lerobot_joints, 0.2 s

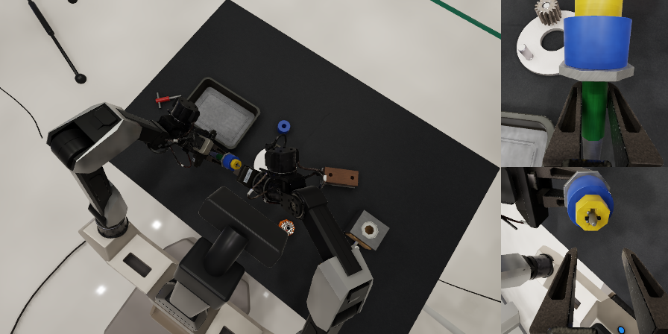R joints 53 113 -111 41 8 32, 300 77 169, -4 68 -73, 25 -70 -67, 39. L joints -8 87 -38 -20 -55 60, 317 156 106, 20 -87 -46, -98 -15 -14, 18. Camera 208 -21 855, 18 13 -98, 59 -80 0
{"right_j1.pos": 52.5, "right_j2.pos": 112.7, "right_j3.pos": -111.0, "right_j4.pos": 40.8, "right_j5.pos": 8.4, "right_j6.pos": 32.3, "right_grip.pos": 40, "left_j1.pos": -7.8, "left_j2.pos": 86.7, "left_j3.pos": -38.5, "left_j4.pos": -20.2, "left_j5.pos": -55.1, "left_j6.pos": 60.5, "left_grip.pos": 19}

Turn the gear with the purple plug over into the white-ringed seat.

{"right_j1.pos": 51.2, "right_j2.pos": 109.4, "right_j3.pos": -108.1, "right_j4.pos": 41.2, "right_j5.pos": 9.2, "right_j6.pos": 33.8, "right_grip.pos": 41, "left_j1.pos": 0.4, "left_j2.pos": 92.8, "left_j3.pos": -68.3, "left_j4.pos": 22.0, "left_j5.pos": -51.8, "left_j6.pos": 78.2, "left_grip.pos": 0}
